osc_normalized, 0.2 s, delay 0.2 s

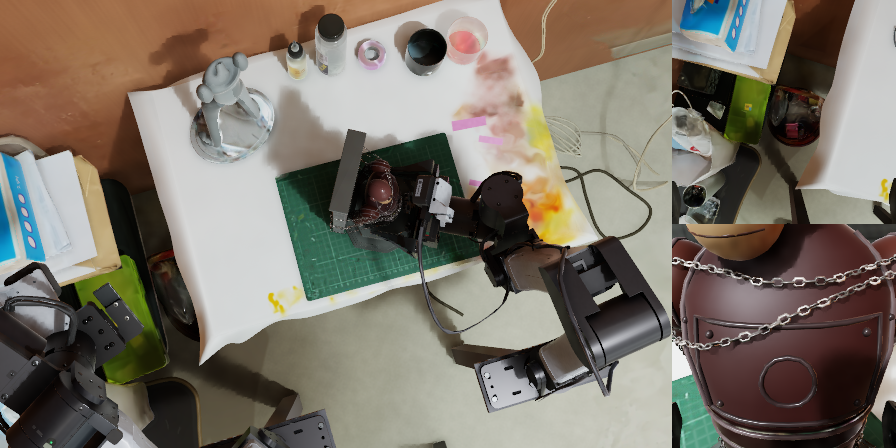R 321 -56 98, 48 86 -19, 87 -49 -1, 97. L 254 369 321, 45 14 -88, 31 -95 1, 98. Camera 162 79 1157, 14 -5 -99, -28 -96 1

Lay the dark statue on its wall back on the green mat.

[0.005, -0.001, 0.001, 0.000, 0.000, 0.000, -1.00, 0.000, 0.000, 0.000, 0.000, 0.000, 0.000, -1.00]
